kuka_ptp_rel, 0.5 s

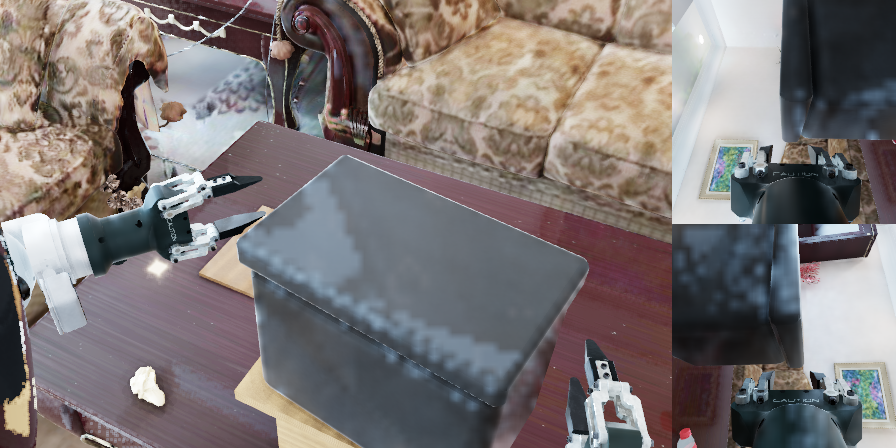R joints -107 40 74 142 -21 2 -18, 429 -246 431, 92 37 -9, 11 -2 99, 50. L joints 69 -30 -34 -131 26 -4 12, 490 140 432, 80 -60 0, 0 -1 -100, 51. Camera -7 -229 937, 66 35 -66, 47 -88 0

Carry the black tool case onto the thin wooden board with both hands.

R: PTP_REL {A1 6.89, A2 -9.71, A3 -8.54, A4 -1.07, A5 0.98, A6 -9.55, A7 2.43}
R: GRIP(50.2)
L: PTP_REL {A1 -12.02, A2 -2.65, A3 11.42, A4 1.33, A5 2.37, A6 4.08, A7 2.94}
L: GRIP(50.2)
